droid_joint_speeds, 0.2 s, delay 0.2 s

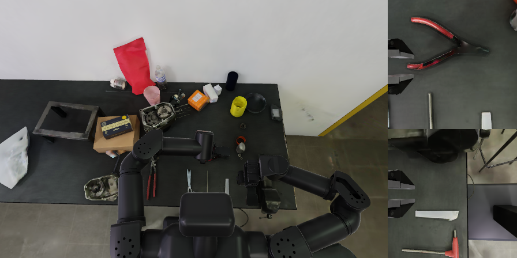R joints -84 -70 101 -134 18 -23 78, 265 -200 125, -2 2 -100, 1 100 2, 16. L joints -91 8 -109 -93 59 69 -27, 404 -7 48, 0 0 -100, -100 8 0, 27. Camera 61 30 1219, 41 1 -91, 2 -100 0

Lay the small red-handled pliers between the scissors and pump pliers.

[0.00, 0.00, 0.00, 0.00, 0.00, 0.00, 0.00, 0.84, 0.14, -0.05, -0.06, 0.12, -0.06, -0.08, 0.05, 0.75]
